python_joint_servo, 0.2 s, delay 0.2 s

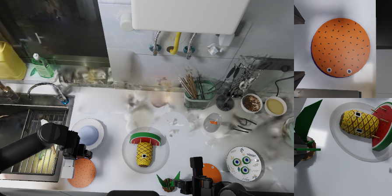R joints -66 -95 103 -147 -113 21 -28, 223 -180 78, 26 47 -85, 19 -88 -43, 3. L joints -102 70 -121 -115 -28 -41 -61, 319 277 76, 0 0 -100, 0 100 0, 80. Camera 52 -26 1252, 45 0 -89, 5 -100 2
right.servo_j([-1.158, -1.652, 1.802, -2.566, -1.972, 0.364, -0.495])
right.gripper.move(0.003)
left.servo_j([-1.781, 1.215, -2.107, -2.003, -0.481, -0.707, -1.071])
left.gripper.move(0.080)

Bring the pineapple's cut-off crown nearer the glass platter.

right.servo_j([-1.138, -1.632, 1.826, -2.547, -1.938, 0.337, -0.483])
right.gripper.move(0.000)
